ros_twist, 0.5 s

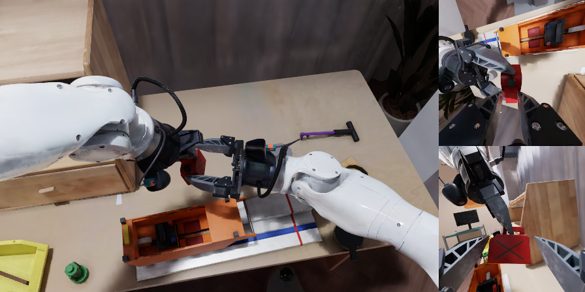R 432 -11 230, 22 97 10, 96 -20 -21, 85. L 438 9 256, 26 -40 -88, 9 92 -39, 22. Camera 88 -12 817, 54 -8 -84, -14 -99 0

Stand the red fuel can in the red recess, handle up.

right_twist: {linear: {x: -0.004, y: -0.014, z: -0.001}, angular: {x: 0.00, y: 0.00, z: 0.00}}
right_gripper: {position: 0.086}
left_twist: {linear: {x: -0.002, y: 0.000, z: -0.002}, angular: {x: 0.00, y: 0.00, z: 0.00}}
left_gripper: {position: 0.000}
